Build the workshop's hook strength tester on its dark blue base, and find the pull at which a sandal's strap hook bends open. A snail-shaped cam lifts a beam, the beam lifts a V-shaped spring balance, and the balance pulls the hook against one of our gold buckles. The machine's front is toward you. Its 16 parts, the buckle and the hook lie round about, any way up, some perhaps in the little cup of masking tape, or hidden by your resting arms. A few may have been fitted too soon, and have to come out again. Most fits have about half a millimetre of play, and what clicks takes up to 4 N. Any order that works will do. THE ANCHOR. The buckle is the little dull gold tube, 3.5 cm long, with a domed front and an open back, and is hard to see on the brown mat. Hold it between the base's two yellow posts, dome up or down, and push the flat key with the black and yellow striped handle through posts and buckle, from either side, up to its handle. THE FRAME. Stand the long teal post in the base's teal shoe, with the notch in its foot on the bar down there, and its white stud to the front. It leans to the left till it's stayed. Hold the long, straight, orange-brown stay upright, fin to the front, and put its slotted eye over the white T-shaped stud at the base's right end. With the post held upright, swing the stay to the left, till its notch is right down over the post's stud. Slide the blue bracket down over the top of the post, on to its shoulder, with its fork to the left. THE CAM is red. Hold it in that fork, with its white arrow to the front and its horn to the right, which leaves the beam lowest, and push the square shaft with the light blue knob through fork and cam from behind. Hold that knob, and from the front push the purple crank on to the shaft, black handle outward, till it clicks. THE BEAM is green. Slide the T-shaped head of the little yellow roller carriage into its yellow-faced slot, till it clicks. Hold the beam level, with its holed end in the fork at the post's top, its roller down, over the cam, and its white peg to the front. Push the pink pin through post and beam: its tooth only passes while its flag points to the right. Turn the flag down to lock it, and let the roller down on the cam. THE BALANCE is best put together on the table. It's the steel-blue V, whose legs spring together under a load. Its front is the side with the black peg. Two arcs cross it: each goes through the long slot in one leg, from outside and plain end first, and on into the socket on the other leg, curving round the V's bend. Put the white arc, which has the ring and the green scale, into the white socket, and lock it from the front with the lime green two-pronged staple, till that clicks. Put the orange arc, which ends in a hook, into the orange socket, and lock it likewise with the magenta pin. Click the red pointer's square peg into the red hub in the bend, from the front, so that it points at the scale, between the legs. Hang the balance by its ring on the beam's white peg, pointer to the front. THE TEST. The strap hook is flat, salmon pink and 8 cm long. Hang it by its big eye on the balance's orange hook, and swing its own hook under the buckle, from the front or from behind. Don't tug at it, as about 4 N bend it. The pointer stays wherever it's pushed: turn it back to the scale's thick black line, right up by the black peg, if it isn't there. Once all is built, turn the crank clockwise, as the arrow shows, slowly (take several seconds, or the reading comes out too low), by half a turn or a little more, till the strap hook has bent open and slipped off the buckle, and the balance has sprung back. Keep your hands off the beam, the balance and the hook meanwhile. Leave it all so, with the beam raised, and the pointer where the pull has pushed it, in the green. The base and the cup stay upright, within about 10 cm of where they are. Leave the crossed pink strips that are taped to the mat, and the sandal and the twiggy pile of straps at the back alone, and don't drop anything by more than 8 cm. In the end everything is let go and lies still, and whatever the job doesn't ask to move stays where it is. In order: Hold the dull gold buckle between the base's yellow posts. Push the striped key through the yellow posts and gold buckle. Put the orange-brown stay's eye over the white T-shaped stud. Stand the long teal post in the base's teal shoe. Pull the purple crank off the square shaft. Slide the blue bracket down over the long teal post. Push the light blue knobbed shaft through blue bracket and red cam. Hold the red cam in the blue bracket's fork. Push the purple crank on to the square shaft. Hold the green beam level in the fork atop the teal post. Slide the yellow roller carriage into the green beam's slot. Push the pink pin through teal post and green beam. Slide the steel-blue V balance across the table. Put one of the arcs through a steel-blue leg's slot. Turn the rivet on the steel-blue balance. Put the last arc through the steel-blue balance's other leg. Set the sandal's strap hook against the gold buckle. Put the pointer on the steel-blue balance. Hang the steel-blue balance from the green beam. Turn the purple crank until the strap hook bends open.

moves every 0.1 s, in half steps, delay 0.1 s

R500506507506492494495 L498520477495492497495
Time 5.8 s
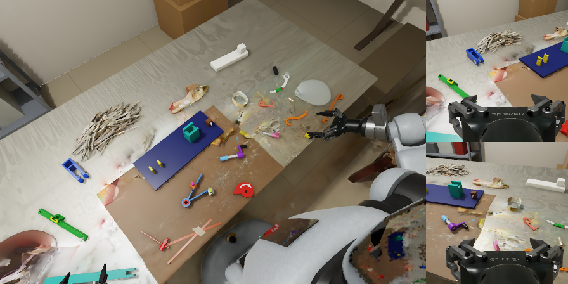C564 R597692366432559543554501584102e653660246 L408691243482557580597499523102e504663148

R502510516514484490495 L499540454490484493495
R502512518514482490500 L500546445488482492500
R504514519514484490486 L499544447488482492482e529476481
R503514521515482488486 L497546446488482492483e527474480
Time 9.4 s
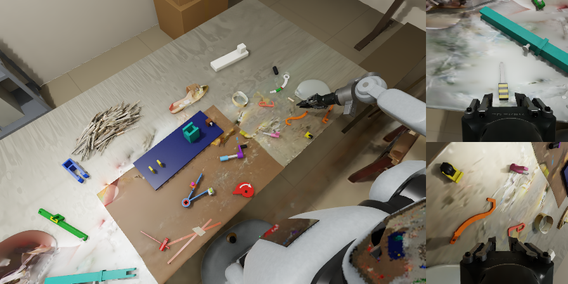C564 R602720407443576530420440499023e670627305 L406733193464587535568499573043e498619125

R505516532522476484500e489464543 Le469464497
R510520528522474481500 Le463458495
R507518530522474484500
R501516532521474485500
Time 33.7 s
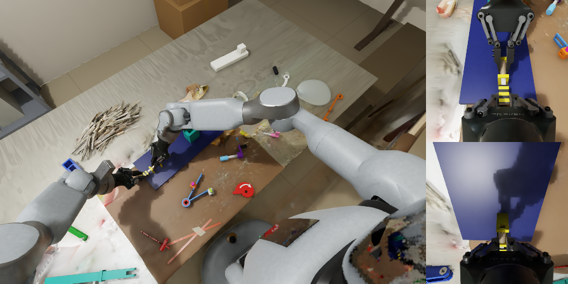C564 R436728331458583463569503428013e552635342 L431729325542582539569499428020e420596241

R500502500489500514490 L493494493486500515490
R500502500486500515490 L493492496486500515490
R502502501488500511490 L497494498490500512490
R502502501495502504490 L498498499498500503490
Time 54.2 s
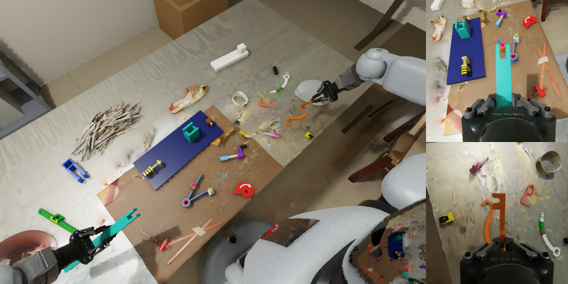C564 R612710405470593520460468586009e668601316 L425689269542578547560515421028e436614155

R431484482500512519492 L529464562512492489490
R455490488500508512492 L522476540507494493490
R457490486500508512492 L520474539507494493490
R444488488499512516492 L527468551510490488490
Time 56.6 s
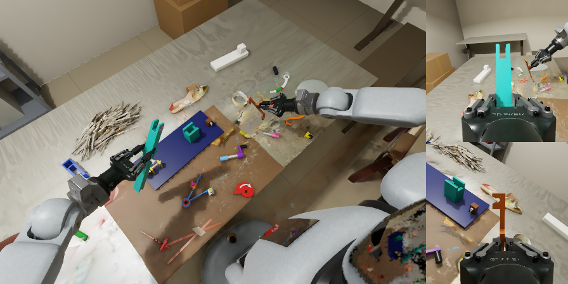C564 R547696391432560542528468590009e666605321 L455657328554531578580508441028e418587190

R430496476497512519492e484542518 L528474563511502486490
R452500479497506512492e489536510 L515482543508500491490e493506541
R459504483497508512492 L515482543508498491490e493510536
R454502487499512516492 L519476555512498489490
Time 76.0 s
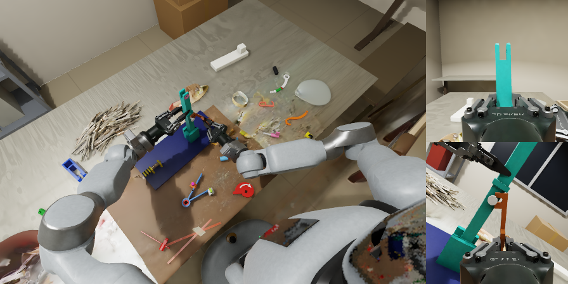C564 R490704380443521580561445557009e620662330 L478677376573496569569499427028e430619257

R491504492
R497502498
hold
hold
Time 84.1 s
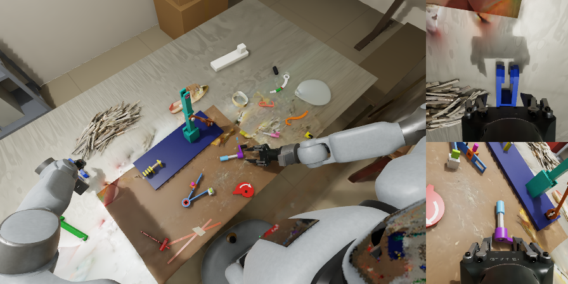C564 R536731347431567527482448584040e658623326 L354730330462585535438504422064e423604248

L488506504500502507500
L487506501
L492506502500500504500e510500518
L494502501e510496518
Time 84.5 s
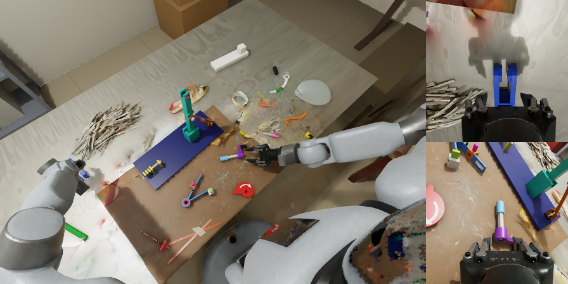C564 R536731347431567527482448584040e658623326 L352731331459584535437502422064e423605249

hold
L496496502
hold
hold
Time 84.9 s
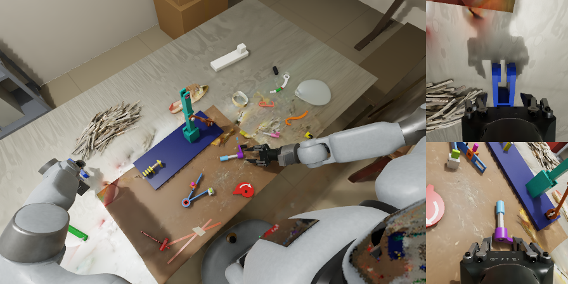C564 R536731347431567527482448584040e658623326 L352731331458584535437501422064e424605251

R490510505503494502500 L492514509
R477522509507488504500 L483530515
R479524510503492502500 L482532512
R484520511 L480520509
R488510507 L486508507
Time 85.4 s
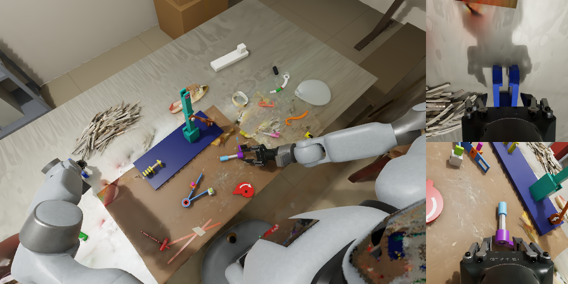C564 R532734348429566525479446581040e656627327 L350737333458584535437501423064e426612254

R492504505 L492504505
R497502505 L496502502
R497502505
R498500503502500501461 L500502500502500501460e505494510
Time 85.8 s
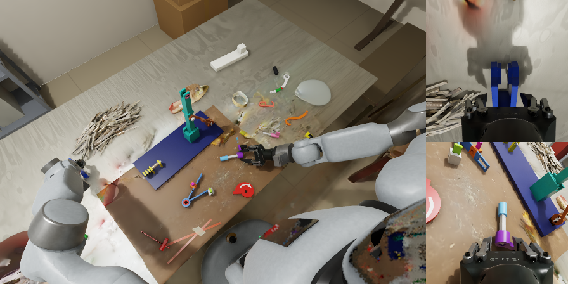C564 R531736349429566525479446581040e655628328 L348737334458584535437501422064e428614255

R496498502502500501461 L502500501502500501460e505492510
R499498502500500500471 L501500498499502502460
R499498502500500500473 L500500500500500500460
R499498502500500500473 L498500499501500498460
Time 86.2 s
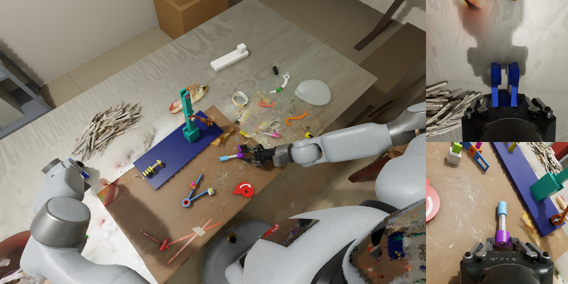C564 R531736349429565525478446581028e655629328 L349738334458583535437501423042e428614256

R499498502500500500473 L498500499500500500460
R500482500 L498482499
R500464500 L500464500
R497452501 L500452504
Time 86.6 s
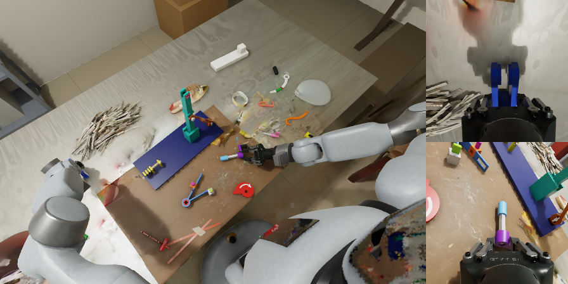C564 R531734349429566525478446581028e655627328 L349736333458584535437500423042e428612256

R496450500 L497454501
R496470500 L503478499
R496486500 L501494498
L502504497
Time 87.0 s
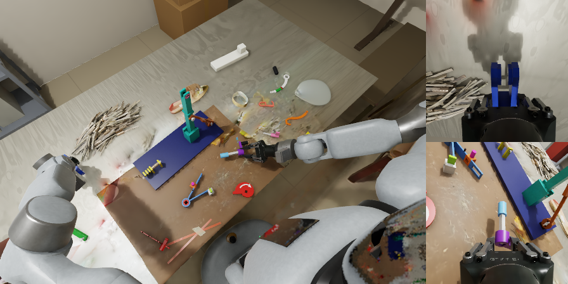C564 R531727349429565525479446581028e657624327 L348728334457583536437501423042e426605255

hold
hold
hold
hold
hold
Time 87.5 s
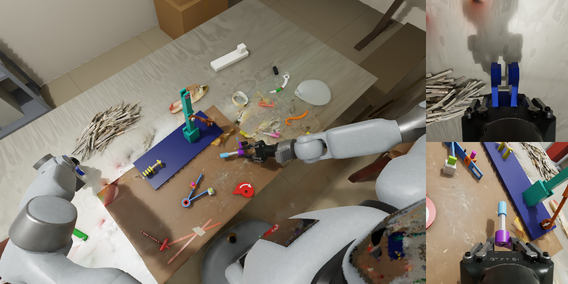C564 R531727349429565525478446581028e657624327 L348729334458583535437501423042e426604254

hold
R493496496495508504490 L518474505500510500490
R488494492488516507490 L534450510500520500490
R483492486486516510490 L541434517501524498490
R486494489491510506490 L532460509501516498490
R488494490491512506490 L533464507498516499490
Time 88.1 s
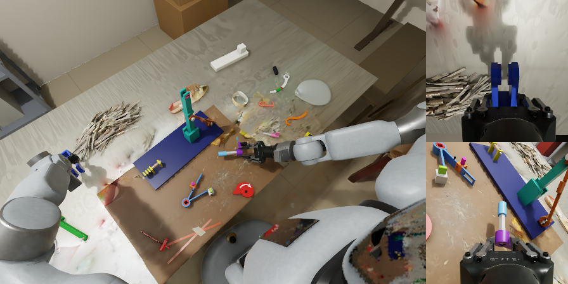C564 R529725348428564527489451586028e657625327 L354720336462583541428501431042e425595252

R483492489487516509490 L541456507498522499490
R481492485486516510490 L544436517500524500490
R487494491491510506490 L530458510500514500490
R488496490491512506490 L537466509500514500490
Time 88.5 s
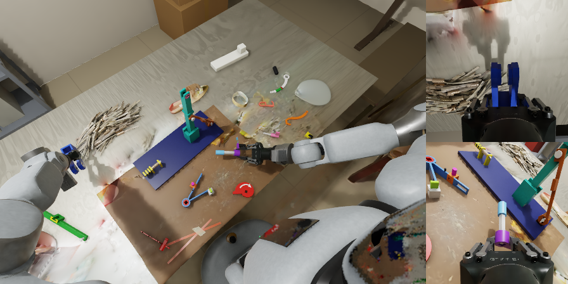C564 R526724347428562530500457590028e656627327 L361710338468584545419500442042e425585249

R485492490487516509490 L546460510498518499490
R480492483485516509490 L552446519501522498490
R487494491491510506490 L535462513500514500490
R487494491491512506490 L540470509500512500490
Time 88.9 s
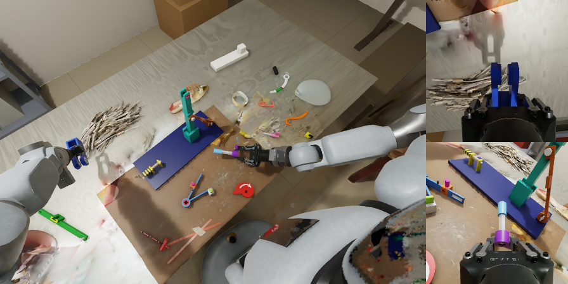C564 R523722345428561532512465593028e655629327 L369702341474584548412500452042e426577246

R487494491487516509490 L549466513498516499490
R479490484486516510490 L560452522500518500490
R486494489491512506490 L538466515500512500490
R486494489490512508490 L542470513500512500490
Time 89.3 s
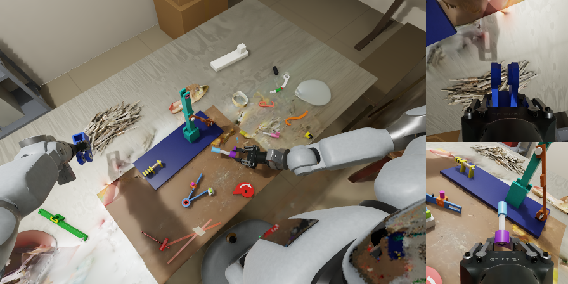C564 R521721344428560535523473594028e654632327 L378695343479584550408500461042e427570245

R485494490487516509490 L551464514500516500490
R482490488486516510490 L561452523500520500490
R486492489491510506490e499522487 L542468515500512500490
R488494490491512506490e499524487 L542470513500512500490e505482489
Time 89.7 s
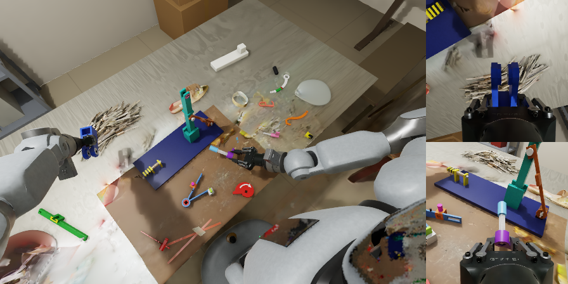C564 R518720343429559537534482592028e653636326 L387688346484584552404500471042e429565243

R485494490487516509490 L551464514500516500490e506478487
R481490485486518510490 L560450525501518498490
R487492491491512506490 L541466517500512500490
R486494489490510508490 L542468515500512500490
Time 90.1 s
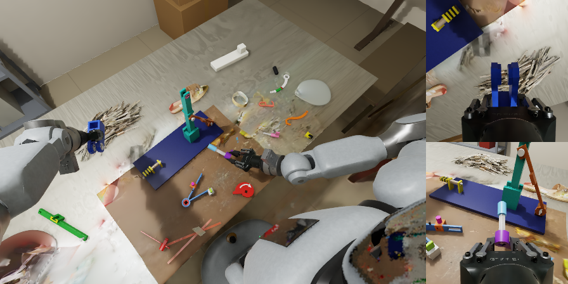C564 R515718341430559540544491589028e652640324 L397681349490585552402500481042e431560242

R485492493487516509490 L551464514500516500490
R483492486486518510490 L561452523500520500490
R486492489490512508490 L541466517500514500490
R488496490490512505490 L542468515500512500490
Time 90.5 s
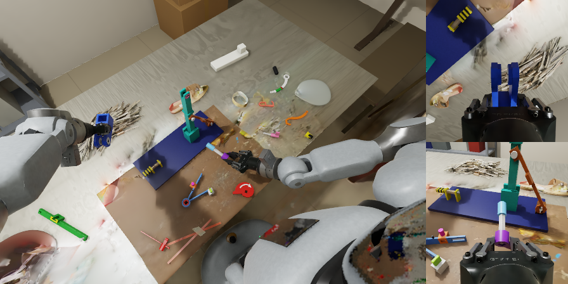C564 R512717340431558543553501584028e650645323 L406675352496585553400500492042e434555241

R485492493487516509490 L550464515500516500490
R480488487486516510490 L564454522502520501490
R488494490491512506490 L542468515502512501490
R488492490490512508490e491528480 L543472514500512500490e505490496
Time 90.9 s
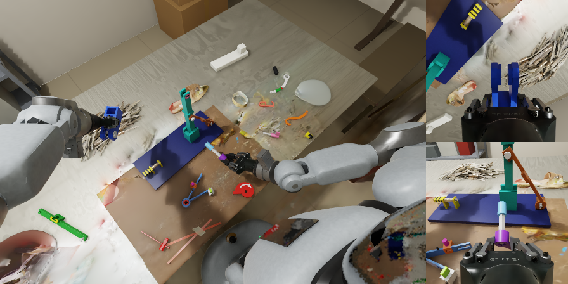C564 R510715338433559545561510578028e648649321 L416668355501585553400500502042e437552241

R486494489487516509490 L552468515497516501490e508490498
R483492489486518510490 L565454525500520500490
R487494491490512508490 L543466518502514501490
R488494492491512506490 L540470516502514501490
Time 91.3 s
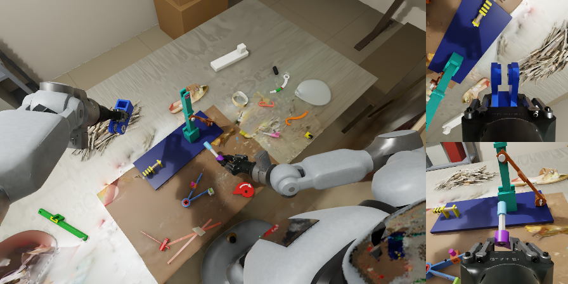C564 R507714337434558547568520570028e645655318 L426662357507585552401500513042e439549242

R487494491487516509490 L551466516500516500490
R481490485485518509490 L566456523500520500490
R488494490491512506490 L540466519502512501490
R493496493497504505490 L537468517502512501490
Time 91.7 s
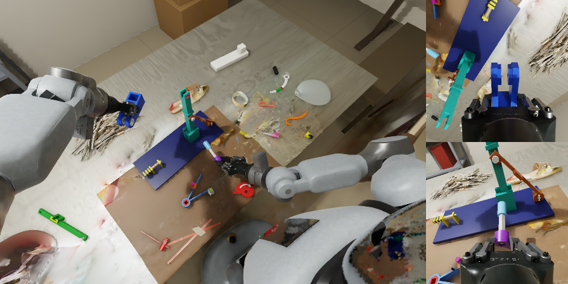C564 R505712335436559549574529561028e642659316 L436656360513586550403500524042e442546243

L549464517500516500490
L562454526500520500490
L537466519502512501490
L539470518502514501490
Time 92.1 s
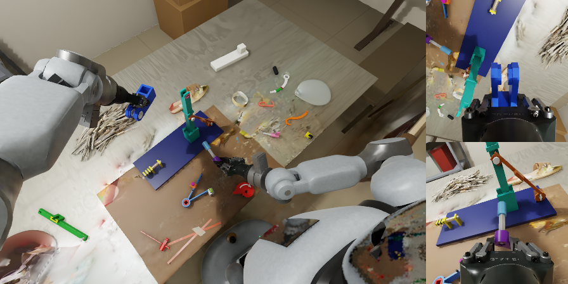C564 R504712335436559550574530560028e642660315 L446650363518586548406500535042e446544245

L552470519500520500490
L559466524500522500490
L556474524502526501490
L559484524502530501490
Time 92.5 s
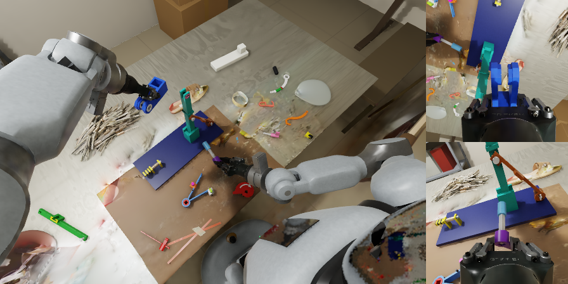C564 R504712335436559550574531560028e642660315 L456645366525586544412501548042e449543249

L545490519500522500490
L534494517500518500490e494520520
L531496518502520501490e490524520
L537496517501520498490
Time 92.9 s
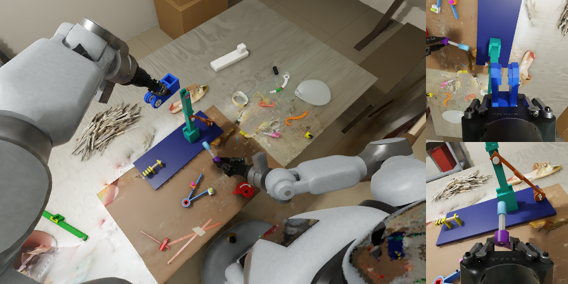C564 R504712335436559550574530560028e642660315 L465644369531587539421501562042e450545254

L528496516501516498490
L517502511501510498490
L507510507e485520505
L506512506502504501490e480520501
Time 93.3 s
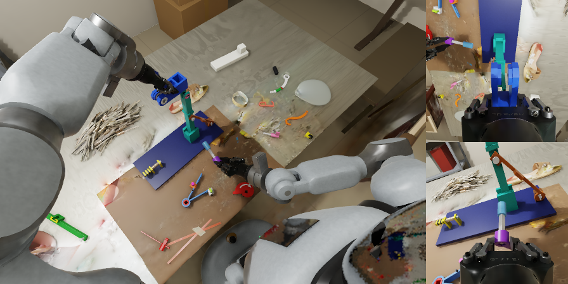C564 R504712335436559550574530560028e642660315 L470645370536586535428501569042e450548257

L506508506
L507506504
L504504505500502500490
L506508502
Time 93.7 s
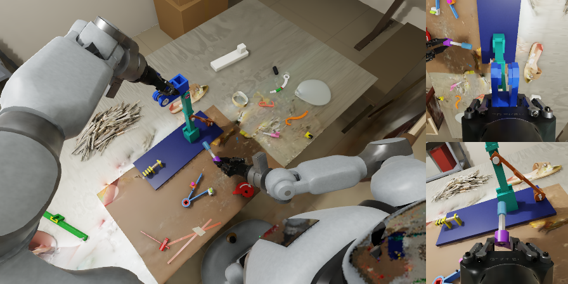C564 R504712335436559550574530560028e642660315 L471647371536587535429501570042e448551258

L505508503500504500490e484518502
L502502504e485516497
L502498504
L500494504
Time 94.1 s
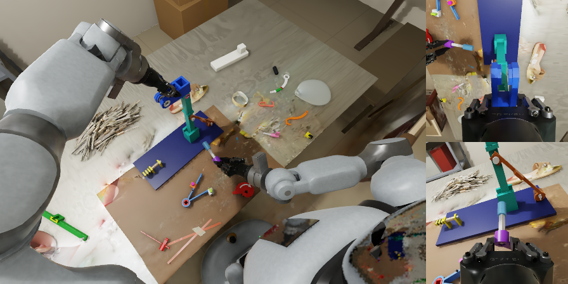C564 R504712335436559550574530560028e642660315 L472649371537587534431501572042e446553258

L501496503
L499496502
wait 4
L503502499
L506504499
L506504499
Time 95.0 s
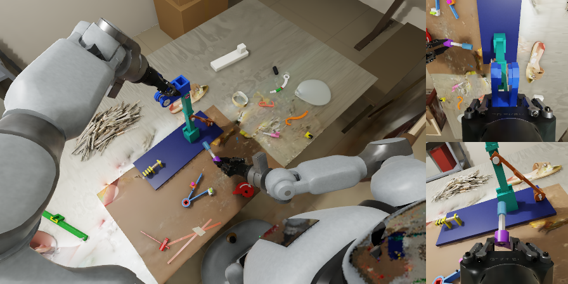C564 R504712335436559550574530560028e642660315 L472649371536587534430501572042e446553258

L506502499
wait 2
L503508499
L504512498
L504520498
